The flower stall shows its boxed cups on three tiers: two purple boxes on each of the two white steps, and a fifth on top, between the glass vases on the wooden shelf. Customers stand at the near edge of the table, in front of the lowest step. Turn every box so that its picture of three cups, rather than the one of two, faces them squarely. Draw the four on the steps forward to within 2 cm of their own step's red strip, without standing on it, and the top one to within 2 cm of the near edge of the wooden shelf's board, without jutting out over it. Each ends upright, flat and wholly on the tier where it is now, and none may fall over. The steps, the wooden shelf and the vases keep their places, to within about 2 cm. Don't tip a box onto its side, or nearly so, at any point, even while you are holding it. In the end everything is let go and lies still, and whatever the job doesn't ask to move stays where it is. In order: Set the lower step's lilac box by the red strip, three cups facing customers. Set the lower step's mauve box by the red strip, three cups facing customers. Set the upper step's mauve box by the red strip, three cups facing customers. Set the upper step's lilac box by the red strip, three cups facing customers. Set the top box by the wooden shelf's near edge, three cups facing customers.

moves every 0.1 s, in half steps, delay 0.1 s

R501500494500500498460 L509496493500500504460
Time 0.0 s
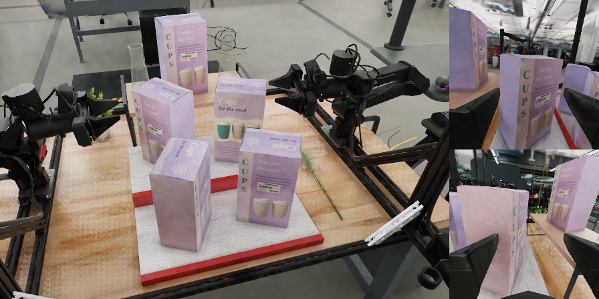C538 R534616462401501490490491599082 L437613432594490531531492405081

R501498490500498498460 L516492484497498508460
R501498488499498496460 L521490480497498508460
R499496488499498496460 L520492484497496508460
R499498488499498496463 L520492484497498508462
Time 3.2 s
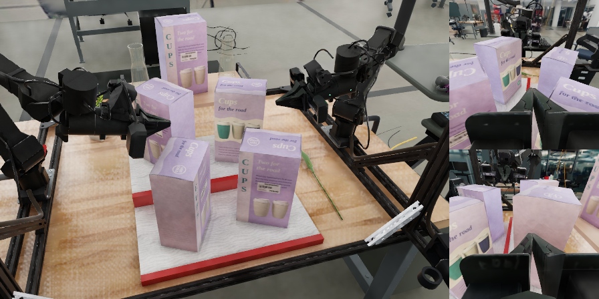C538 R535613440404520478477495597000 L473606405590526536538497407000

R498496486 L526496485500500504500
R498500486500498496500 L526500485501500506500
R500498484500496496500 L524498485
R498496486 L524498487499500506500
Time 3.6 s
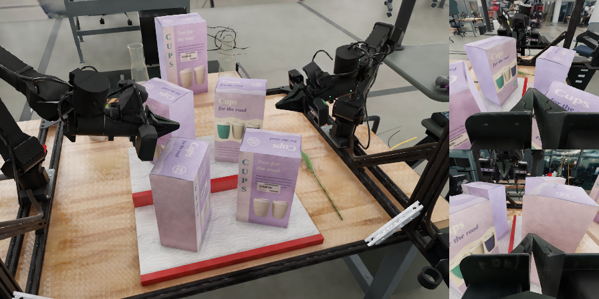C538 R534614437405523477475495597000 L478605403589529536538499407000

R498498486500498496500 L526500487
R498498484499498496500 L526500485501500506500
R498496484499496496500 L526500485
R498496486 L524498485501500506500
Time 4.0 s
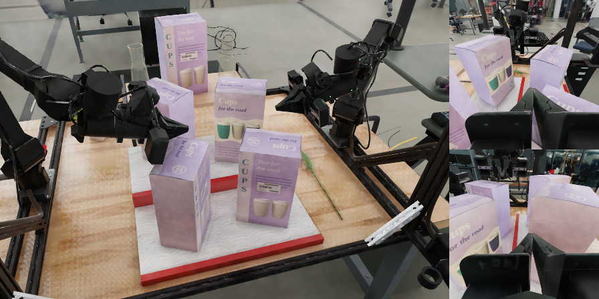C538 R534613434406525475473496596000 L484605400587532536538501407000

R498496486500498496500 L524500485
R498498486 L524500487500500504500
R498498486500498496500 L526502487499500506500
R498498486500496496500 L526500485501500506500
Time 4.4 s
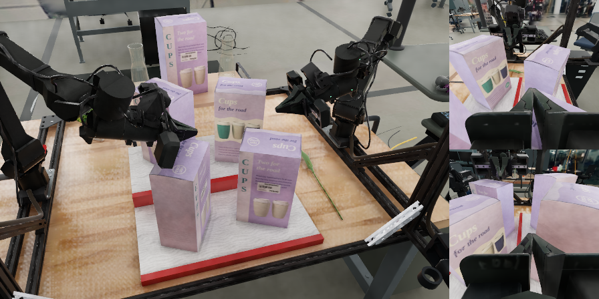C538 R533613431408528474472496596000 L488605397586535536538503407000

R498496484 L526500485501502506500
R498500484500498496500 L524502485
R498496484499498496500 L524502485500500504500
R498498486500498496500 L526504487501500506500
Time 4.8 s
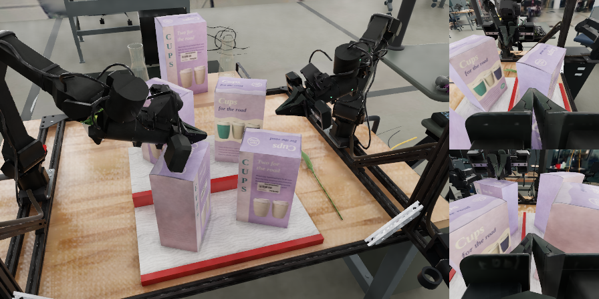C538 R533612428409530472470496595000 L494606394585538536537505407000

R498496484500496496500 L526500487501500506500
R498498484 L526502487501502506500
R498498484499496496500 L526502487
R498500486 L526502487501500506500
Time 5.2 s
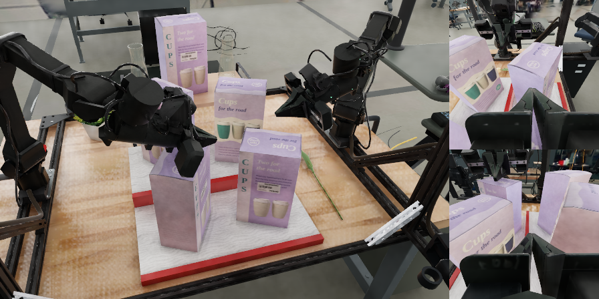C538 R533612425410533470468497595000 L499606391584541535536507407000

R498498486500498496500 L526504487501500506500
R498498486500498496500 L524504487501502506500
R500496484500498496500 L526504489499502506500
R498496484500498496500 L526504487
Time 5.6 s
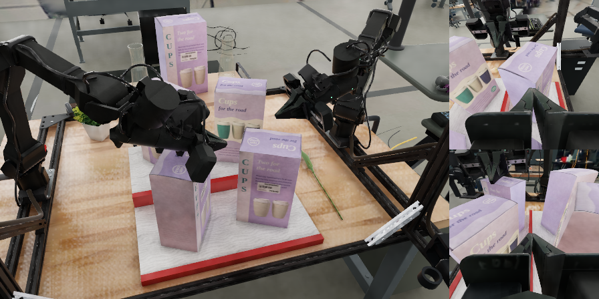C538 R532612422412535469466498594000 L504607389582544535535509407000

R498498486500498496500 L528506489501500506500
R498498486500498496500 L526506489501500506500
R498498484 L526506489501502506500
R498500486500496496500 L526506489501502506500
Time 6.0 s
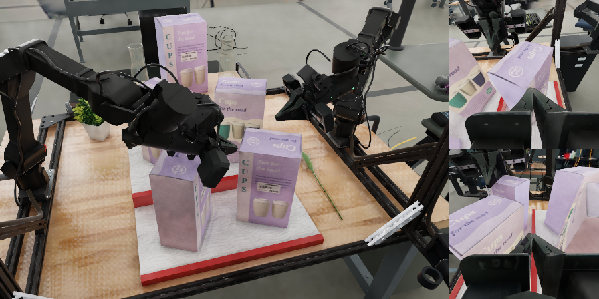C538 R532611419413537468465498594000 L509608386581547535534511407000

R500498486 L526506489501502506500
R499498492 L517504494
R499498490500498498500 L515504496
R497498492 L517506496501500504500
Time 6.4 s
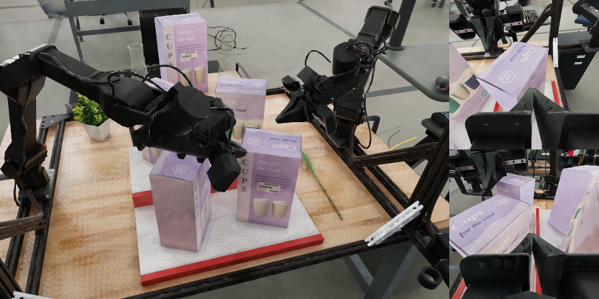C538 R532611417414539467463498593000 L513609385580549535533512406000

R499498490499498496500 L517504494
R499500492 L517504494501502504500
R499498492 L517504496
R499498492500498498500 L514504498
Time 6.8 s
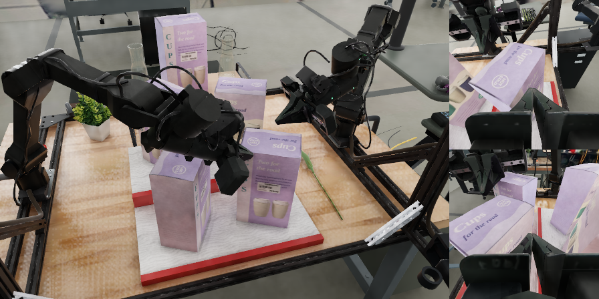C538 R532611415415541466462499593000 L516610384579551534532514406000

R499500494 L512504498500500502500
R499500494 L510502497
R501500494 L510502497501500504500
R501498494500500498500 L510504497
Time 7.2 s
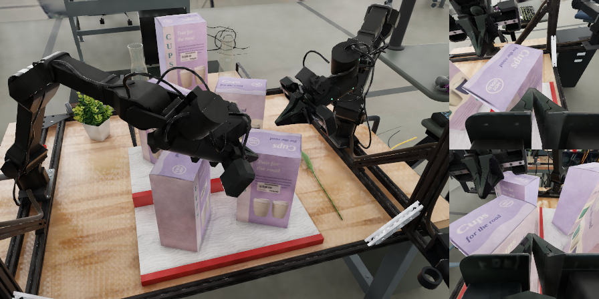C538 R532611413416541465461499592000 L519611383578552534531515406000

R499500496 L510504499
R499500494 L508502497
R499500496 L508502499500502502500
R499498496500498498500 L508502497
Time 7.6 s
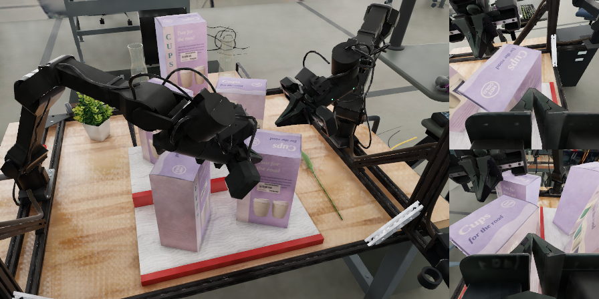C538 R532611412416542465461499592000 L520611383578553534531516406000

R499498496 L508504497
R499498494 L510504497500500502500
R501500494 L508502497
R501500494500500498500 L508502499502500502500
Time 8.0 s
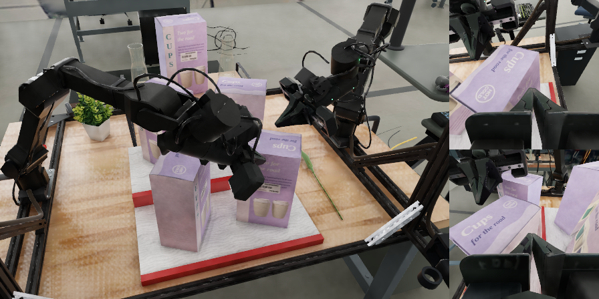C538 R531611412417543465461499592000 L522612383577554534530516406000

R499498496 L510502499
L506502499
hold
hold
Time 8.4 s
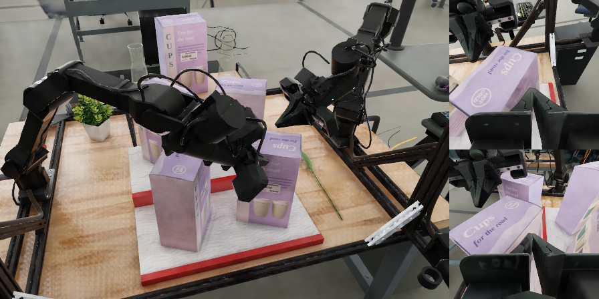C538 R531610411417543465461499592000 L523612382577554534530517406000

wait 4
R502510500500498500500 L500510504
R502522500 L499518506498500500500
R500528496500496502500 L503522510
R499526492 L503520510498498500500
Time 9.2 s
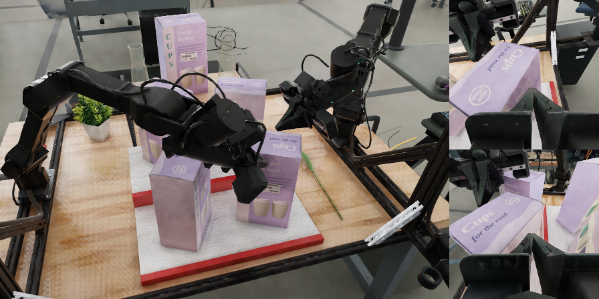C538 R532614411417543464460500592000 L523615384577555534530517406000

R498520488 L504516515
R498516484 L504514517
R500508484 L502506520502498498500
R500502484500498500500 L501500522502496498500
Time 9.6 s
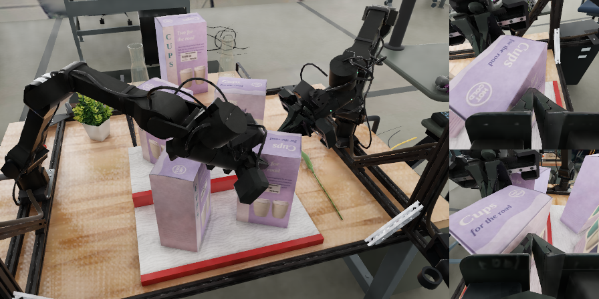C538 R531617408417543463459499591000 L524618386576554535531516406000

R501500488 L502498518
R503500488498494498500 L501496522502494500500
R503500488496494498500 L501496526504492499500
R504498486496494500500 L501494528504492499500
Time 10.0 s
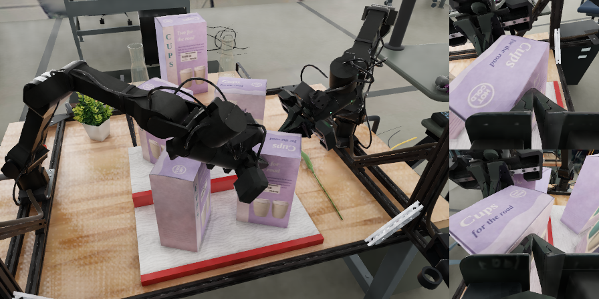C538 R531617407418543463459500591000 L524618387576554535531516406000

R505498489 L503498529504492499500
R506498487498494498500 L502494532502490498500
R506496487498494498500 L502492536504490499500
R506496487498494500500 L502494534504490499500
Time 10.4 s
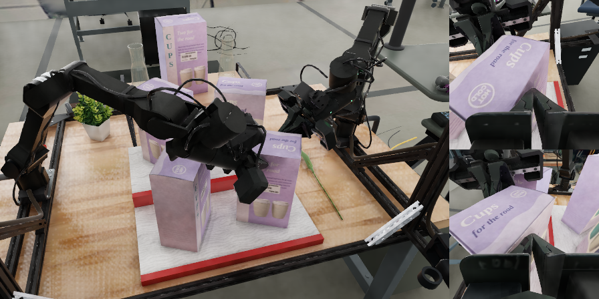C538 R531617407418543463459500591000 L524618387576554535531517406000

R505486489 L502484532504490499500
R505478489 L502470532502490496500
R503472488 L502468534502490496500
R503472490 L502468532502492496500
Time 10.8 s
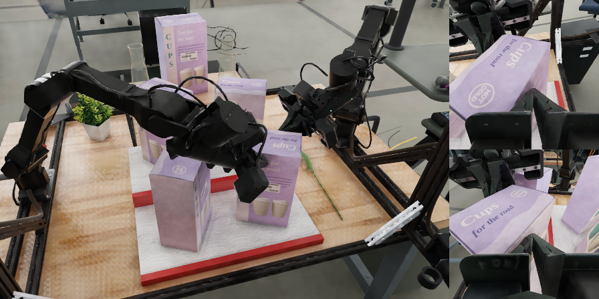C538 R531615407418544463458499591000 L524616387576554536531518407000

R505480491496496500500 L502474532502492496500
R505490491 L502482534502490496500
R503494488 L502488534502490496500
R503494488 L502488532502492496500
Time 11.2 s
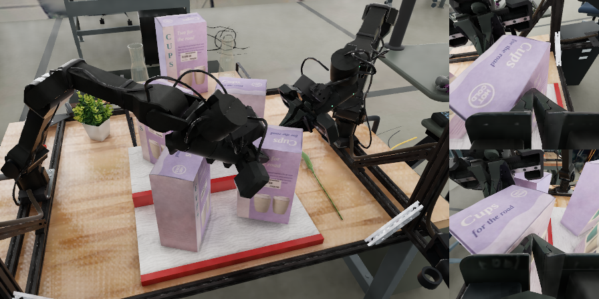C538 R531613407418544463458499591000 L524614387576554536531518407000

R503496490 L502490532502492498500
R503494490 L502490532502490498500
R505496489 L502488534502490496500
R505496489 L502490532502490496500
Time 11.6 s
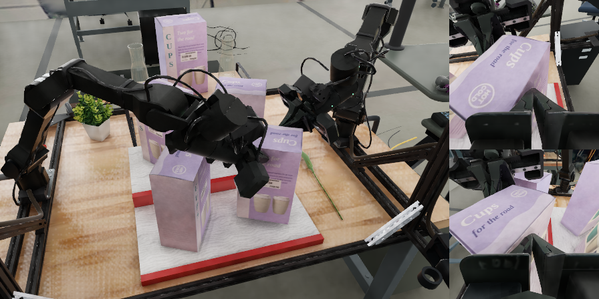C538 R531613407418544463458500591000 L524614387576554536531518407000

R503496490 L502490532502492496500
R503496488 L502488532502492496500
R503496490 L502488532502492496500
R505494489 L502490532500490498500
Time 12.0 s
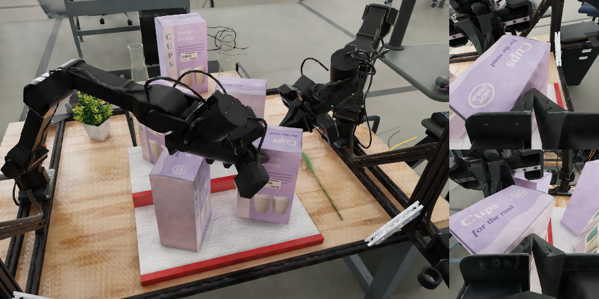C538 R531613407418544463458500591000 L524614387576554536531518407000

R505494489 L502490532502490498500
R503496490 L502488532502492496500
R503496488 L502490532502492496500
R503496488 L502490532502490498500
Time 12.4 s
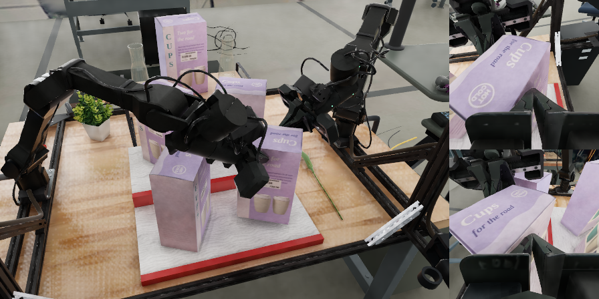C538 R531613407418544463458499591000 L524614387576554536531517407000

R505494489 L502488532502490498500
R505494489 L502490532502492496500
R505494489 L502490532502492496500
R503494488496496501500 L502488532502492496500
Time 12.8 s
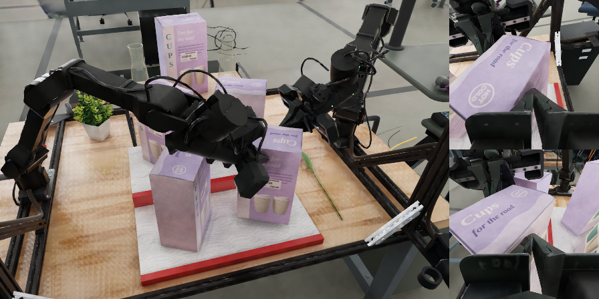C538 R531613407418544463458499591000 L524614387576554536531517407000

R503494490 L502488532502490496500
R505496491 L502490532502490496500
R503494490 L502490532502490496500
R503494488 L502490534502492498500
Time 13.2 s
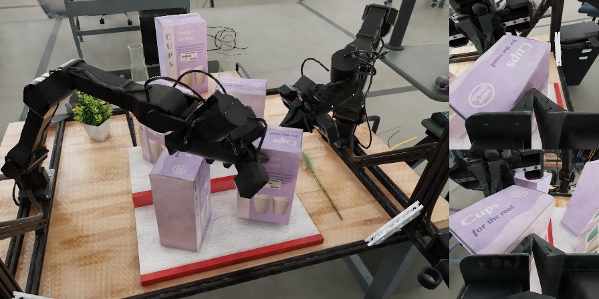C538 R531613407418543463458500591000 L524614387576554536531518407000

R514494486498506500500 L494490533498500498500
R523494481500516500500 L484488532495508495500
R525490477500522500500 L482488534495514495500
R521490474500524500500 L482486532494516497500
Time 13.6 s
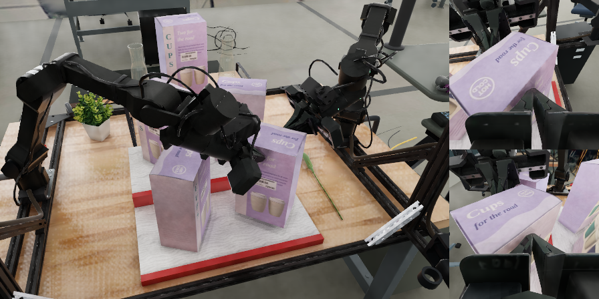C538 R535613405415543471467498594000 L521614388579555527523514404000

R516488472500524502500 L488486533494518499500
R512488471500524504500 L490484531492518497500
R503488474501524506500 L497488528494520497500
R499490476501524506500 L499488524494520497500
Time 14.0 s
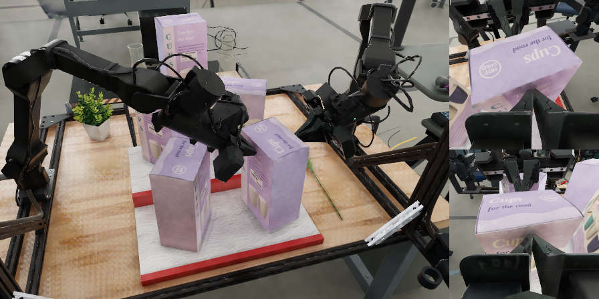C538 R539611397411542483480497598000 L518613393581557513510509401000

R495490477501522508500 L502486516494520497500
R493492479503520508500 L505488511492520497500
R491492479503518508500 L507488505492520497500
R491492479503516508500 L509490505495518495500
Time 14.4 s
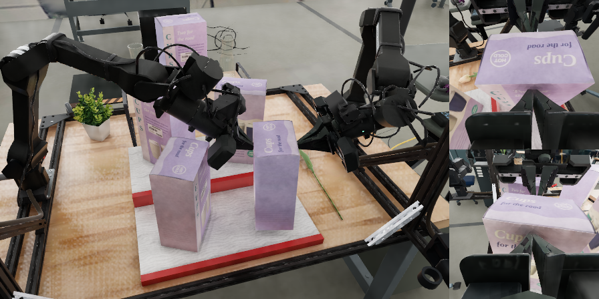C538 R539611391408539494491494599000 L518613395581559499496504400000

R488494480503516510500 L510488501495518495500
R486494482503516510500 L510486499493518495500
R484494482503514508500 L511486495493518495500
R484494484503512508500 L513488494495516493500
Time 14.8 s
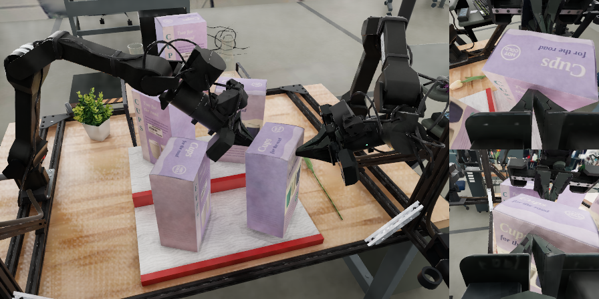C538 R538611386406534503500493600000 L519613398581558489487500401000

R487496492503508506500 L511490493497512494500
R487496492501508504500 L509488489497510496500
R487496492501508504500 L510488485495512495500
R487496492501508506500 L510490485495512495500
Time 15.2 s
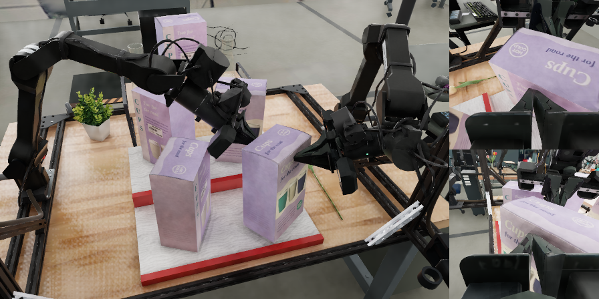C538 R537611382405531506504492600000 L521613398581556483481497402000

R487498494503508506500 L510492485496512498500
R487496492503508506500 L510488481496512498500
R487496494503506504500 L508488481497510496500
R486496498501506504500 L506490481497510496500
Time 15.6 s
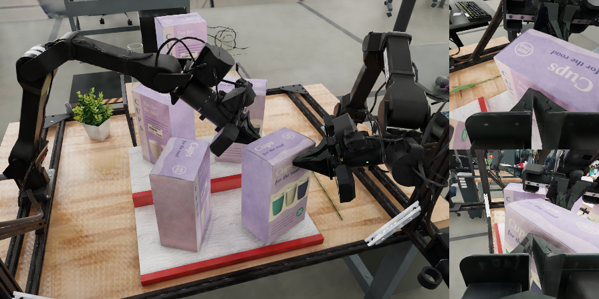C538 R536611379405528510508491599000 L523613398580556478476495403000

R488498499501506504500 L506492481496510498500
R490496499503506504500 L506490481496510498500
R490496499503504504500 L507490479496508498500
R488496499501504504500 L507490479496508498500
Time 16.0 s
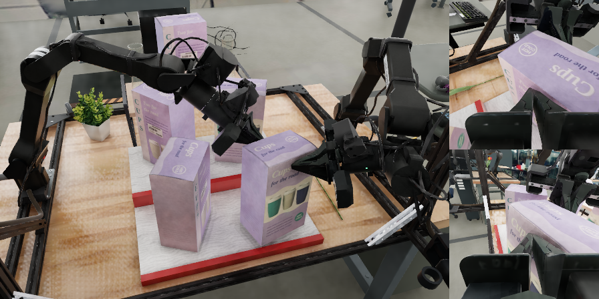C538 R535612378404527512510490599000 L524614397579555475473494404000

R488498499501504504500 L505490476497510496500
R488498501504504502500 L503490478497508496500
R490498501504506502500 L505492478496508498500
R488496501501506504500 L505490476496510498500
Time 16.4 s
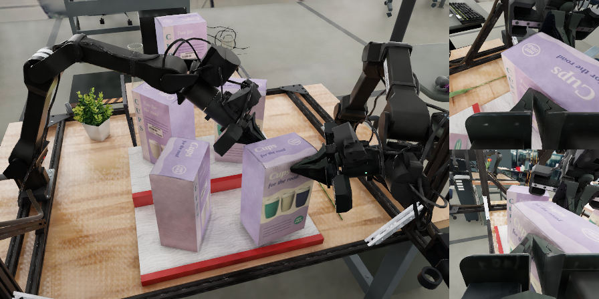C538 R534612376404525513511489599000 L525614397579554472471493404000

R488496501501506504500 L505492476496510498500
R488496501503504504500 L505492474496510498500
R488496499 L505494472496510500500
R488496501 L503492474496510498500
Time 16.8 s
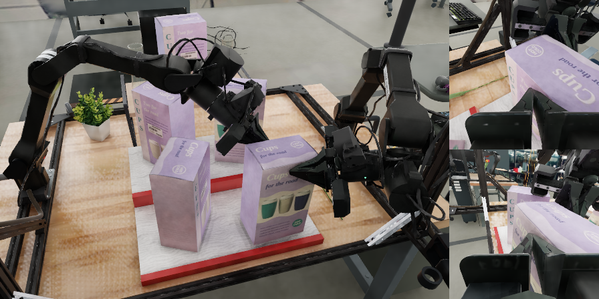C538 R534613374404524515512489599000 L527614396578554469469491405000

R489496505 L501492476498508498500
R491496509 L498492480498506498500
R491496509 L498492480
R491494507 L498492480
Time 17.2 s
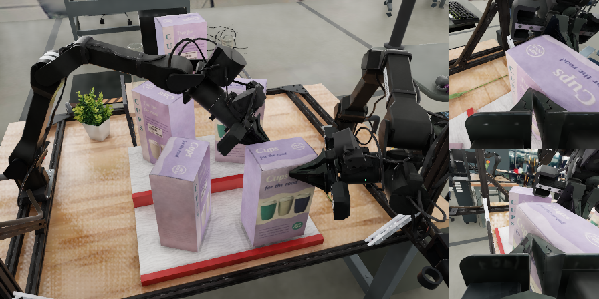C538 R533613374404524514512489599000 L527614395578554468468491406000

R491496509 L498490480
R493494509 L498490480498506498500
R493494509 L498490480498506498500
R491496509 L498490480
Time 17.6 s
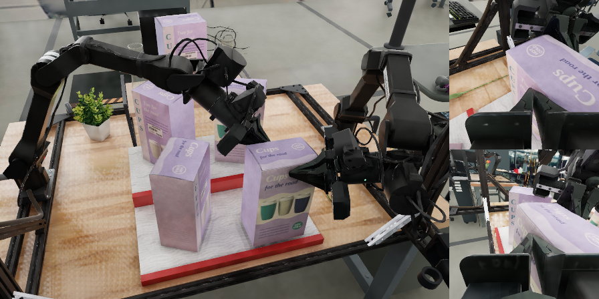C538 R533613374404524515512488599000 L527614395578554468468491406000

R491496509 L499490478498504498500
R491494509 L498492480
R491496507 L498490480498506498500
R493496507 L498490480499506496500
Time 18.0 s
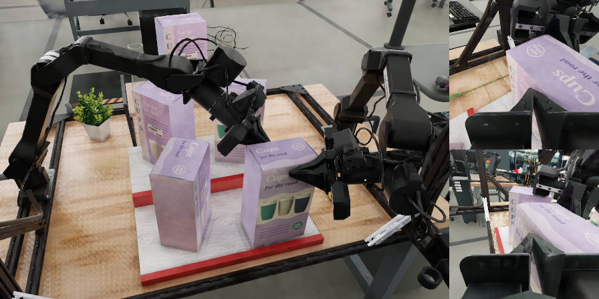C538 R533613373404523514512489599000 L527614395578555468468491406000

R493494509 L498492480499506496500
R493494509 L498490480498506498500
R491496509 L498490482
R491496509 L498490480498506498500
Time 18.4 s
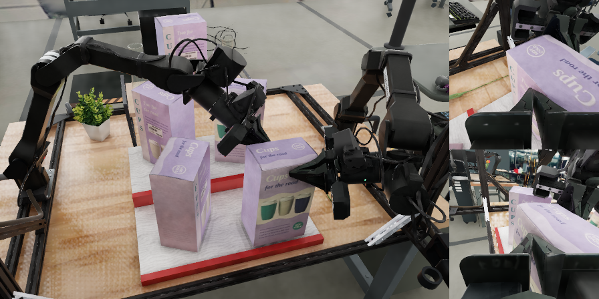C538 R533613374404523515512488599000 L527614395578555468468491406000

R491496509 L498490480499506496500
R491496507 L498490480498504498500
R491496507 L498492480
R493496509 L497492477498506498500
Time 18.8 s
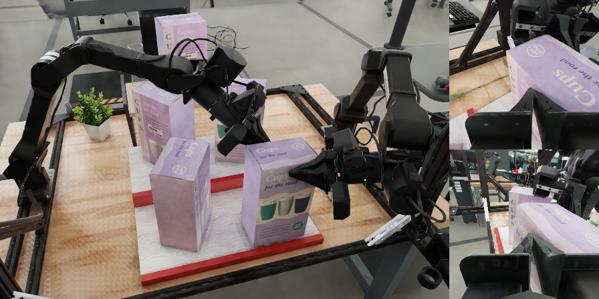C538 R533613373404523514512489599000 L527614395578555469468491406000

R493496509 L498490480499506496500
R493496509 L498490480499506496500
R491494507 L497490479496506498500
R491494509 L498490480498506498500
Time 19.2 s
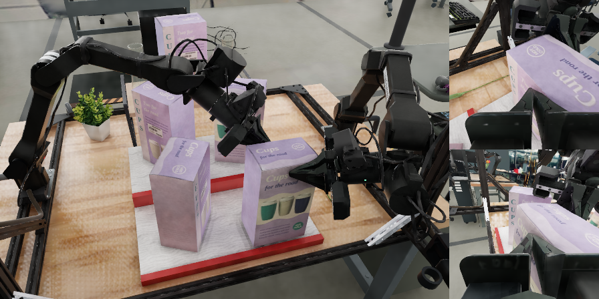C538 R533613374404523515512489599000 L527614395578554468468491406000

R493496509 L498492480498506498500
R493496507 L498492480498506498500
R491494507 L497490479498506498500
R491504509 L498496482
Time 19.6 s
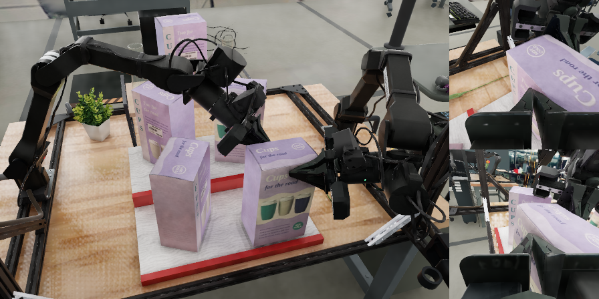C538 R533613374404523515512489599000 L527614395578554468468491406000

R488512513502504502500 L500502484
R491514511 L500506484
R489512509 L498502482498504498500
R491510509 L498500482
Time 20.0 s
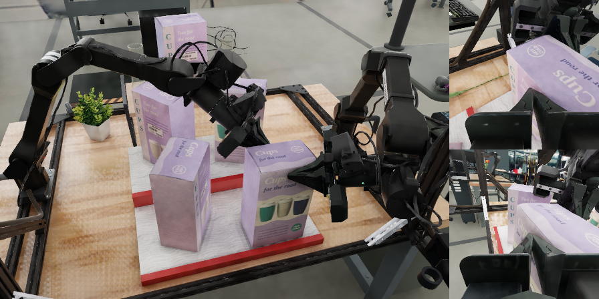C538 R533615374404523515513489599000 L527616396578554468468491406000

R491508509 L497502479498506498500
R493508507502502498500 L498504488498504500500
R495508505 L499504492500502500500
R493506507 L499502492
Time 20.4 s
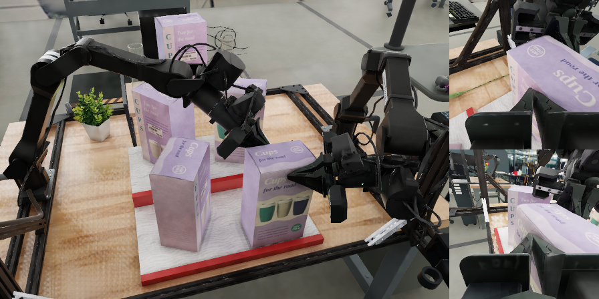C538 R533615374404522515513490599000 L527616396578554468468491406000

R494504503 L499502494500500500500
R496506501500502498500 L500504500
R498506502 L500502500500498500500
R498506502 L500502502
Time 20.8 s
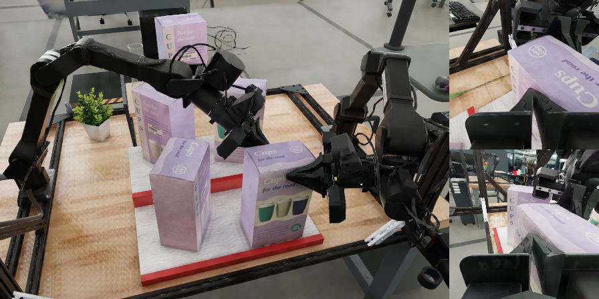C538 R532615374404522516514490598000 L527617397578554469468492406000

R498506500 L500500500
R500504498500498498500 L500500502502500500500
R500502498 L500500504
R500504496 L499500506
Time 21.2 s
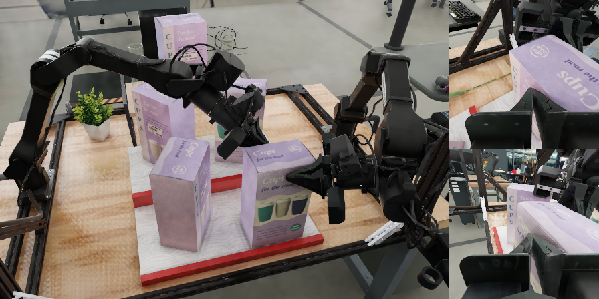C538 R532616374404523515513489599000 L527617397578554470469492405000

R500502496 L499498510500498500500
R503500494 L499500510
R502500496 L499500506
R503500494 L499500506
